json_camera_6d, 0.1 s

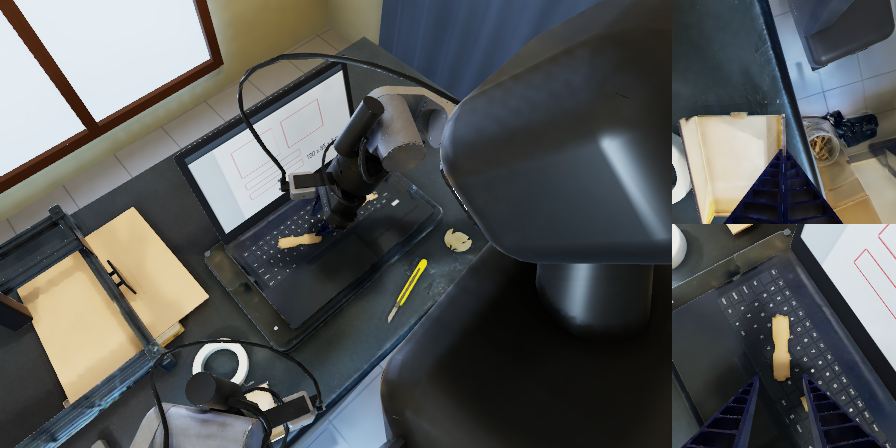R -40 -2 862, -50 52 70, -21 -85 48, 45. L -118 362 718, 16 43 89, 43 78 -46, 3. Camera 845, 0 -50 -87
{"right": {"position": [-0.040, -0.002, 0.862], "rotation": [-0.844, -0.095, -0.528, -0.206, -0.851, 0.483], "gripper": 0.045}, "left": {"position": [-0.118, 0.362, 0.718], "rotation": [0.889, -0.453, 0.063, 0.430, 0.779, -0.456], "gripper": 0.003}}

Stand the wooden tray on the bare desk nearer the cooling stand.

{"right": {"position": [-0.039, -0.002, 0.862], "rotation": [-0.845, -0.096, -0.527, -0.206, -0.850, 0.484], "gripper": 0.047}, "left": {"position": [-0.089, 0.326, 0.704], "rotation": [0.867, -0.491, 0.086, 0.476, 0.762, -0.438], "gripper": 0.000}}
